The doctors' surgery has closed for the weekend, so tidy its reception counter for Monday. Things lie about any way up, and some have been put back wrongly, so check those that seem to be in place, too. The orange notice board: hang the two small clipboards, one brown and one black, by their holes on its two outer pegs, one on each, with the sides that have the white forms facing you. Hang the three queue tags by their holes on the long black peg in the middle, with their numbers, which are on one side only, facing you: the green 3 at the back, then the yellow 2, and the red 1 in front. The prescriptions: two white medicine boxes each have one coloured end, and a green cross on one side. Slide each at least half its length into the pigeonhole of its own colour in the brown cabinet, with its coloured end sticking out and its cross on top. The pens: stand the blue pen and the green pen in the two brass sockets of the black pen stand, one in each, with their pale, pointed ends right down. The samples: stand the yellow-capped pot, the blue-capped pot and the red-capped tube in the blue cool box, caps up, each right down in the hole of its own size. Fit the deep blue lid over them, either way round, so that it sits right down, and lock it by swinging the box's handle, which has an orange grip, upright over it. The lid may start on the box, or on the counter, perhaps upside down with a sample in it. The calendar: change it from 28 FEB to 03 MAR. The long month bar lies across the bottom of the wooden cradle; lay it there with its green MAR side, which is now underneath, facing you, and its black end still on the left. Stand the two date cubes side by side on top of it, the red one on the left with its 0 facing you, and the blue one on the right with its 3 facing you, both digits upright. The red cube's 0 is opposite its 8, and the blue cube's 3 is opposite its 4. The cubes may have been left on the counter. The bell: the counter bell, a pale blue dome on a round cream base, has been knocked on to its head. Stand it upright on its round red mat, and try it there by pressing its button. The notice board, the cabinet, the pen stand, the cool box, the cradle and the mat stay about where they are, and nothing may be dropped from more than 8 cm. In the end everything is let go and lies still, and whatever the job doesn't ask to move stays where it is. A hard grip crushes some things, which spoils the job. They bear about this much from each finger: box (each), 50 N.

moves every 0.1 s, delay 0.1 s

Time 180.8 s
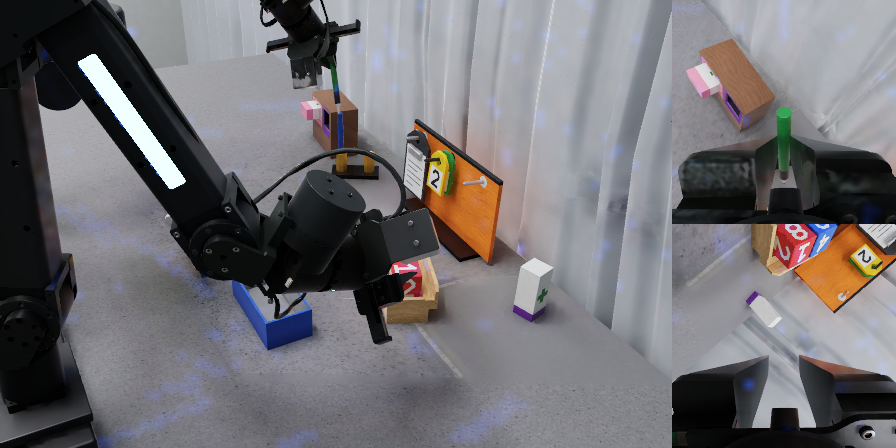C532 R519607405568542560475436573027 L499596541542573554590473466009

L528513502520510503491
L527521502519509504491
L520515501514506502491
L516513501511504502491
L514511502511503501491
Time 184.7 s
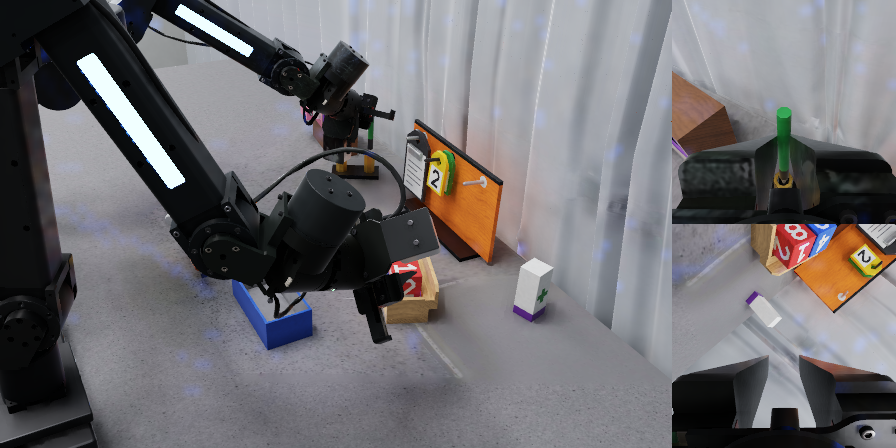C532 R519607405568542560475436573027 L516620540548550572583500444009

L499509500
L499508500
L500509500
L500509500
L500508500
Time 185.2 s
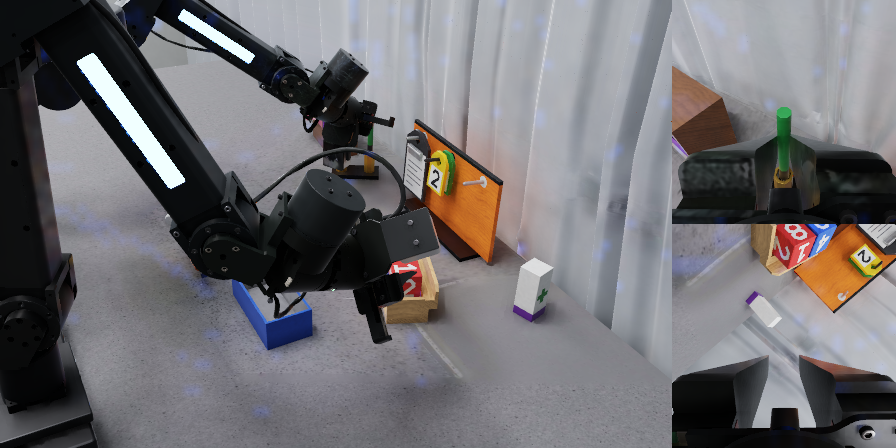C532 R519607405568542560475436573027 L516623540548550572583500444009

L500507500
L500508500
L499508500
L499506500
L500503500
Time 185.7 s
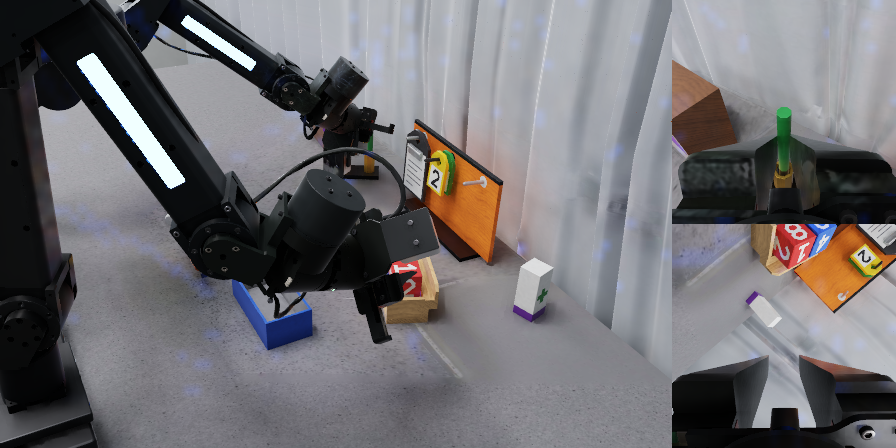C532 R519607405568542560475436573027 L516626540548550572583500444009

L500502500
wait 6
R505503503497498500500 L499501500499500501519
R510505505495497499500 L499501500499500501519
R519511511490494498500 L499500499500500501515
R526515515487492497500 L499499498
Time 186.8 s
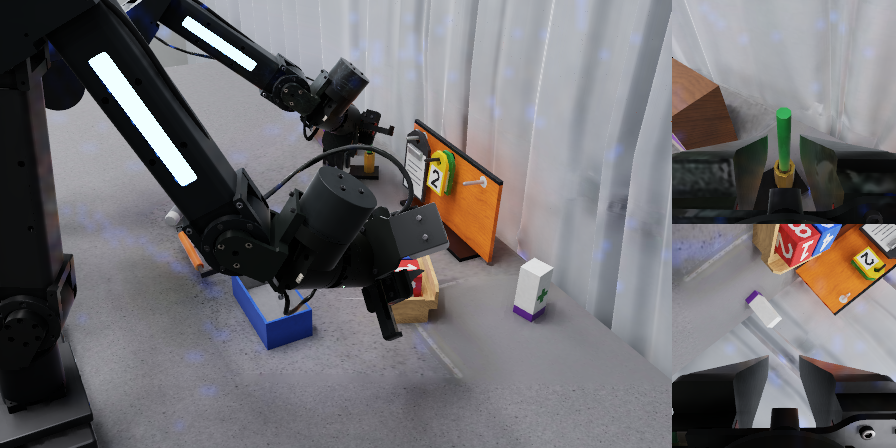C532 R522608406567544560472439575027 L515626540548551572583501444026

R529517517485491497511 L495494492
R529519517484491497511 L491491486
R518514511488494498506 L493488488
R518515511488493498509 L496488492
R524516513487492497508 L495491495
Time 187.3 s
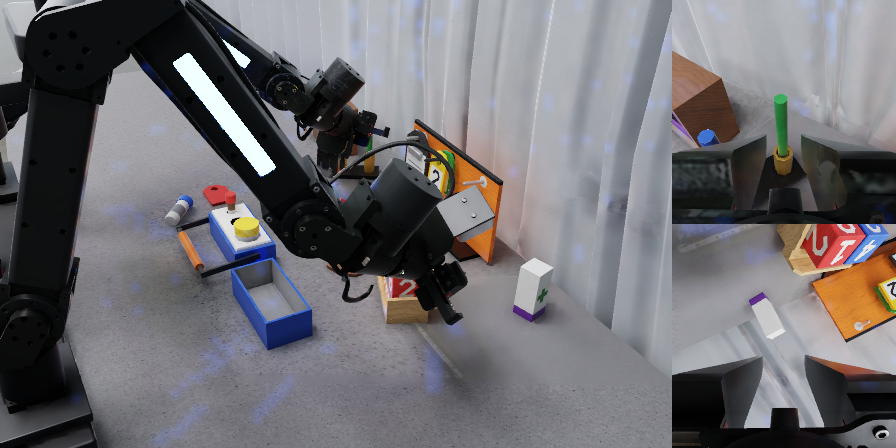C532 R534614414562553558459458581039 L513625535548551571582502443027

R518514511490494498505 L496493497
R517515511489493499511 L499493498
R524517514487492498511 L499495500
R518515511489494499506 L499495501
R516516511489493499500 L500496501
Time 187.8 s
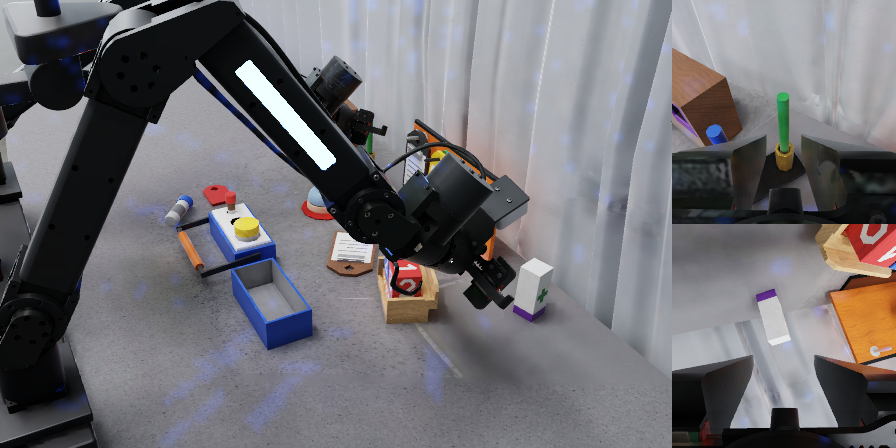C532 R546619420558560555448475582055 L512624534547551572583502444027

R520516511488493498500 L500498500
R518515510489494498500
R512515509491495500500
R512513507492495500500
R511512506493496500500
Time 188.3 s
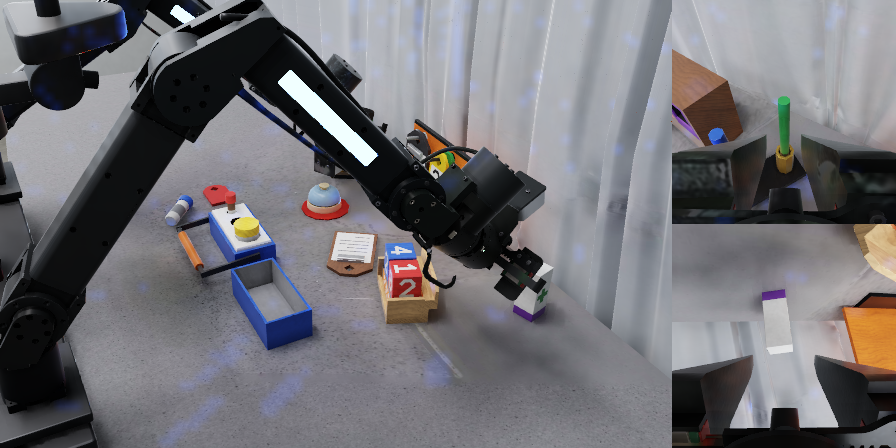C532 R555624425556566551440490579055 L512623534548551572583501444027

R507511505494497500500
R505510505496497501500
R504509504497498501500
R504509503497498501500
R504509502497498501500
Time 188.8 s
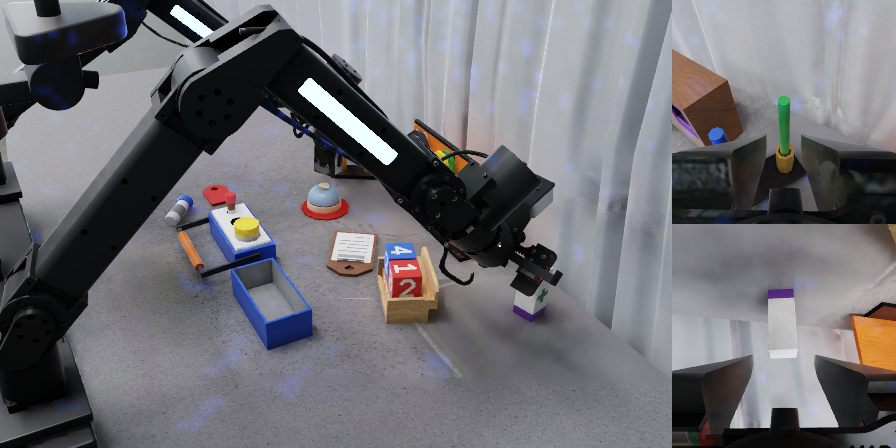C532 R559626427555569548436497577055 L512623534548551572583501444027

R504509503497498501500
R503509503497499501500
R500507502
R499506501
R499506500
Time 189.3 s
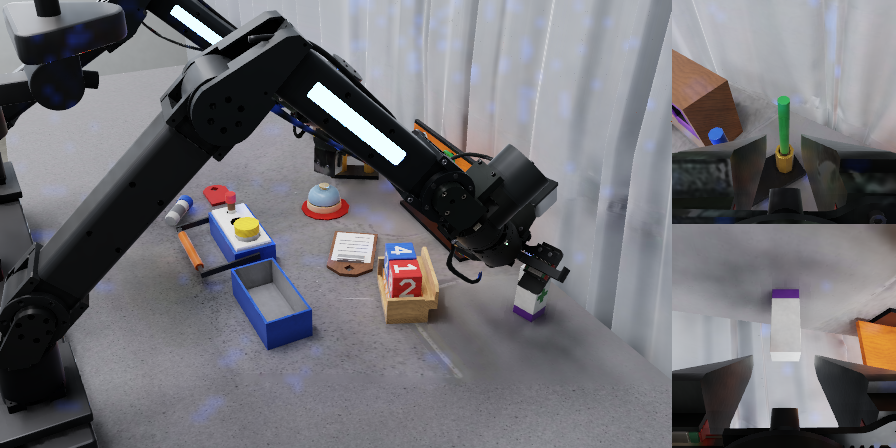C532 R561627429554570546434501576055 L512623534548551572583501444027

R499505500
R499506500
R499506500
R499504500
hold
hold
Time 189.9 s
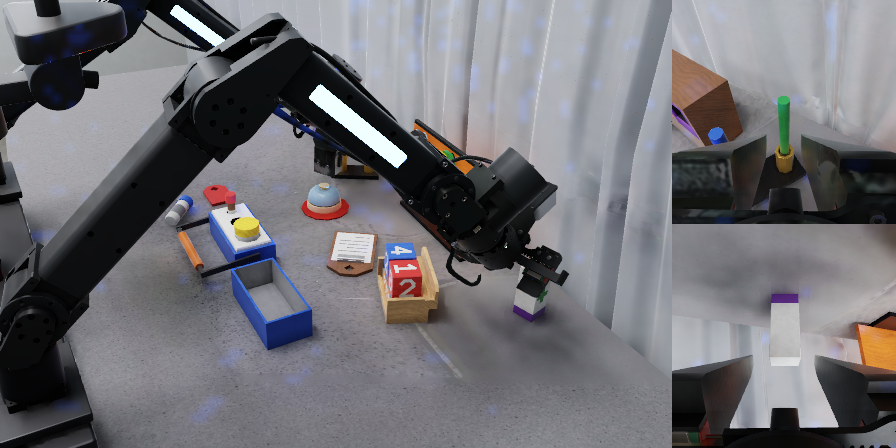C532 R560628428554571546434501576055 L512623534548551572583501444027

hold
R504507504 L499500497498503498500
R509513509 L498500493497505495500
R512518512 L498498486495510491500
R512518513 L497497481494513488500
R510514509 L496495477493515486500
R508510506 L496493476493516484500
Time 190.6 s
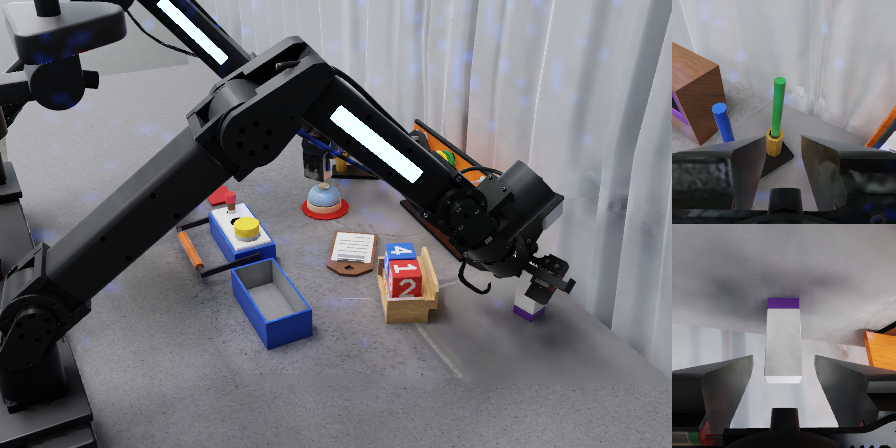C532 R565635433553571547434500575055 L509623528560550562576489435027

R506506503 L496492476493517484505
R503504501 L496491476493517484505
R501503501500500500469 L496491475494517484507
R501502501500500500469 L495491475494516484500
R501501501500500500481 L495491475493516484506
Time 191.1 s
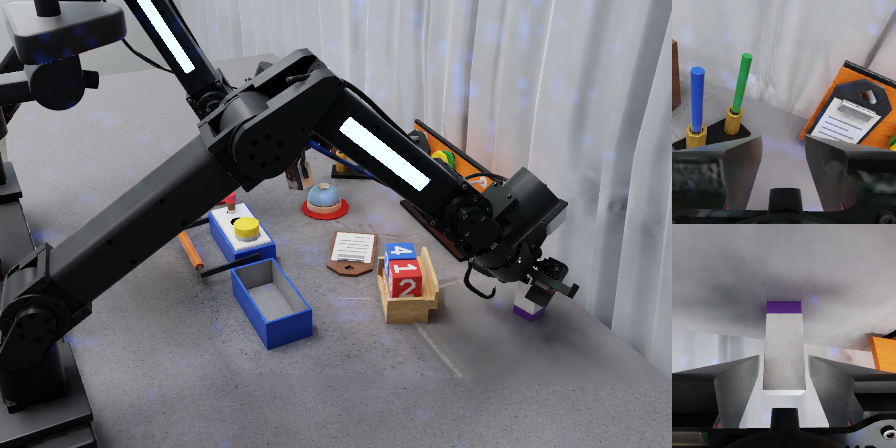C532 R567637434553571547434500575038 L505622517583539540553466422034

R500500500500500500493 L494489475493516484500
R500500500500500500493 L494489474492517484511
R500500500500500500493 L493489474492517484509
R500496500 L493492475492517485505
R500492500 L493494475493517486500
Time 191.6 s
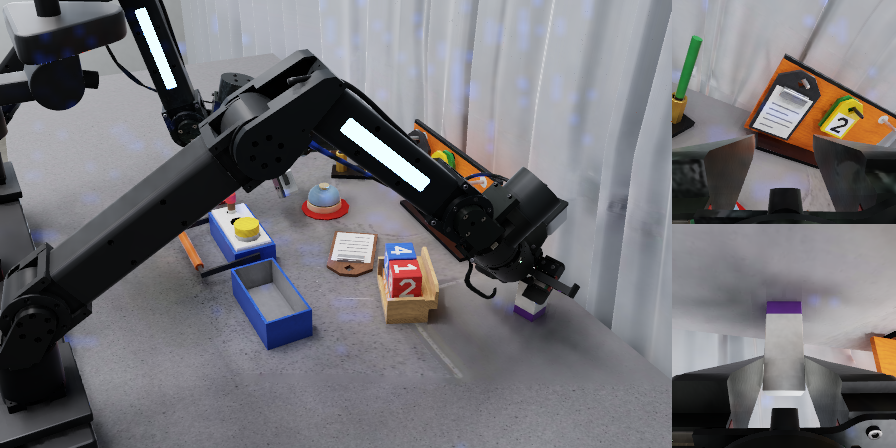C532 R567637434553571547434500575032 L501619505597522514523448418046

R498483501500501501490 L495494476493519488500
R498473502501501502490 L496494477494520490500
R493469508504501506490 L497496478495521492500
R486473513507502510490 L499497479496522494500
R476482519509502516490 L499498480496523495500
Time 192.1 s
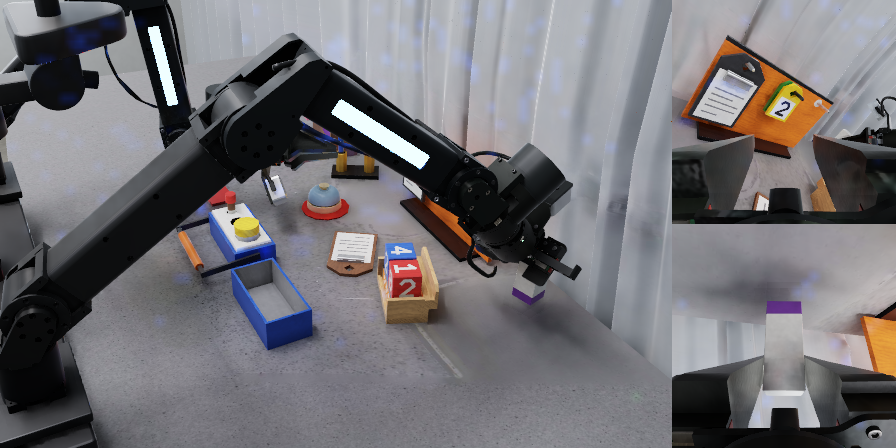C532 R565629436550572547435495576032 L499617495599506484491439421047

R472486523511503519490 L499499480496523496500
R471486523511503520490 L498501481496522497500
R471485522511504519490 L498501482496521497500
R472484521511504519490 L497502486497517498500
R472484522512504520490 L497502490498512499500
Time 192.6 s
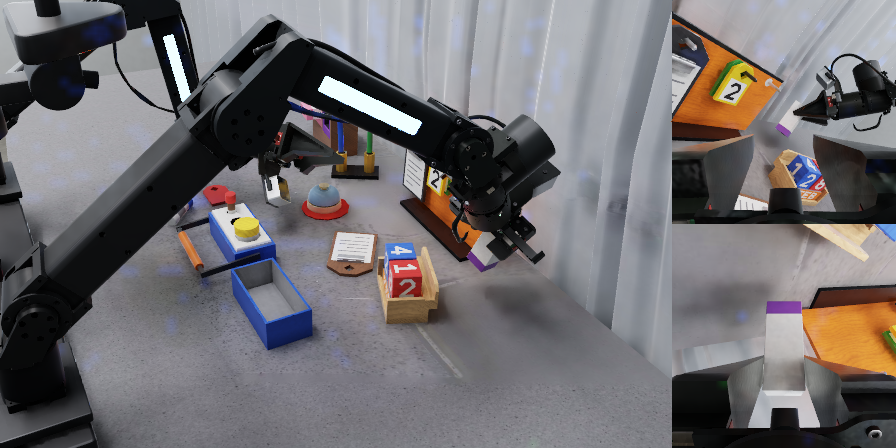C532 R553624446531576557445466576032 L500615488588497453462437432047

R472484522512504520490 L497502495499506500500
R472484522511504520490 L498503498499503501500
R472483523511504520490 L498504499
R472483523511503519490 L499504500
R472483522511503519490 L499504500
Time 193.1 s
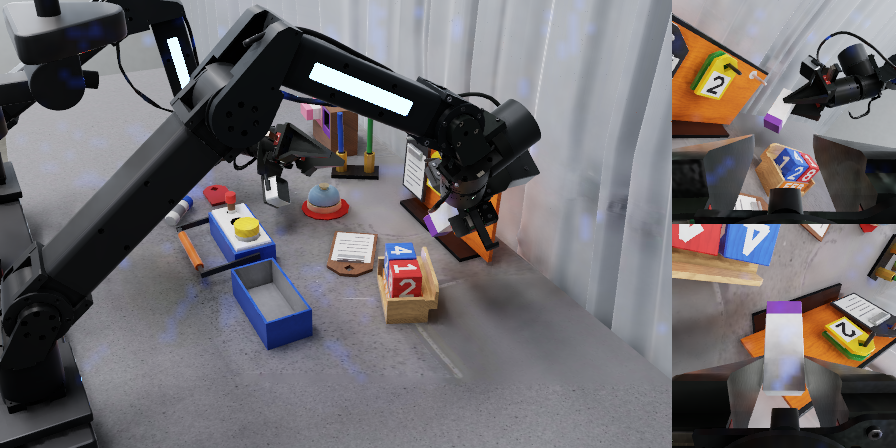C532 R540619456511573568465439571032 L499615486585496447457437436047

R472483522511504520490 L499503500
R472487521510504521490 L499503500
R472489521509503521490 L499502500
R472493521508503522490
R473496521506502522490
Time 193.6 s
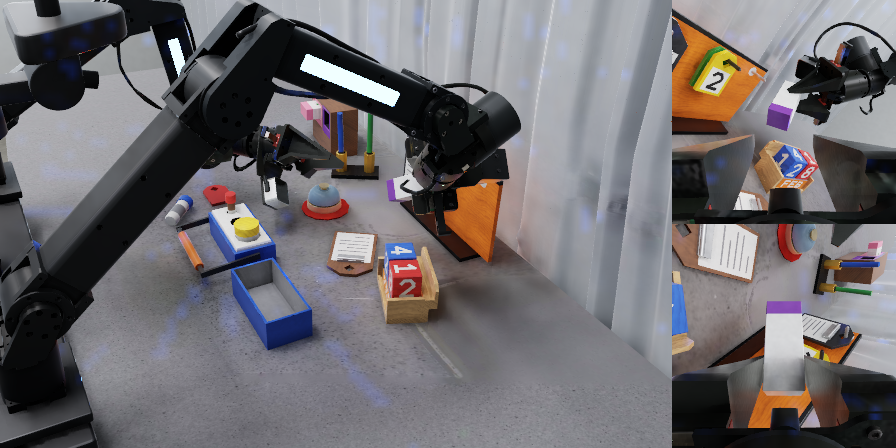C532 R528614466494563578491422562032 L499616486584496446456436436047

R474499520505502521490
R477502517503502520490
R483502513502501515490
R487501510502501512490
R489500508502501511490
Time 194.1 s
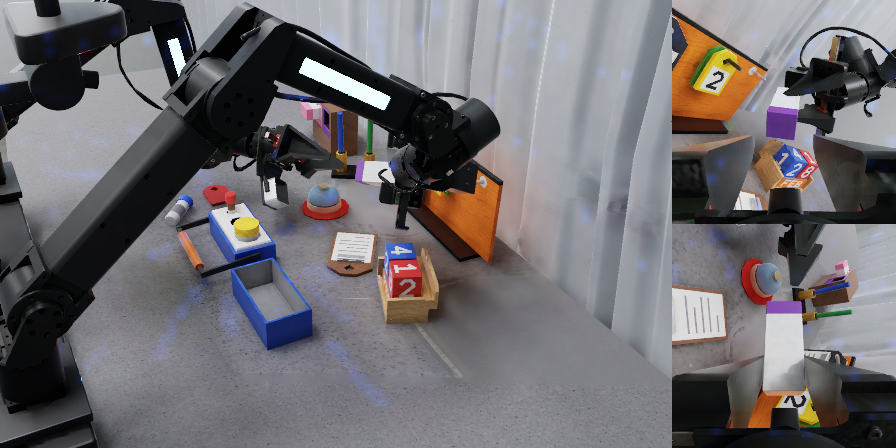C532 R517615474480555581516420558032 L499616486584496446457436436047

R490500508502500509490
R490501507501500508490
R492500506501500507490
R494498504502500505490
R495499504502500504490
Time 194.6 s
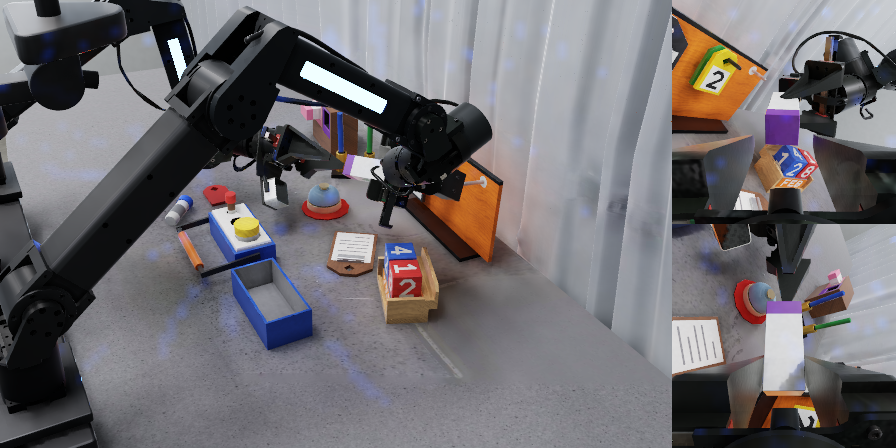C532 R513616477474551582527422557032 L499616486584497446457436436047

R494499504501500505490
R493500505501500505490
R495500503501499504490
R497499501
R499499500
